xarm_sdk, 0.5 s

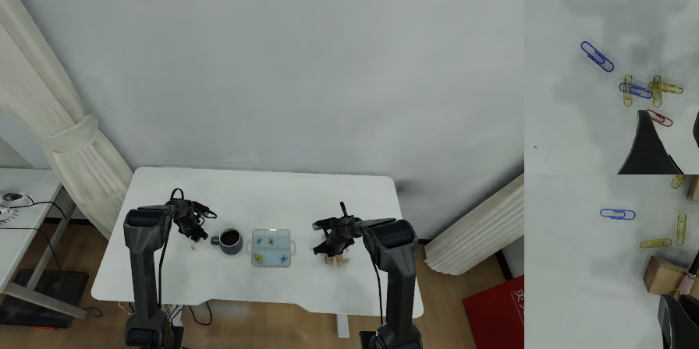R 306 -213 77, -2 0 -100, 30 -95 0, 7. L 363 302 53, -4 1 -100, -45 -89 1, 35. Camera -84 10 1135, 57 3 -82, 4 -100 -1
right.set_servo_cartesian([305.7, -213.5, 76.9, -179.8, 1.1, 17.3])
right.set_gripper_position(59)
left.set_servo_cartesian([363.1, 302.2, 53.5, 179.4, 2.5, -26.8])
left.set_gripper_position(297)

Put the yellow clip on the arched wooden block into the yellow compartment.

right.set_servo_cartesian([305.9, -213.7, 76.9, -179.8, 1.0, 17.2])
right.set_gripper_position(0)
left.set_servo_cartesian([367.9, 302.7, 51.8, 179.5, 1.3, -26.7])
left.set_gripper_position(304)
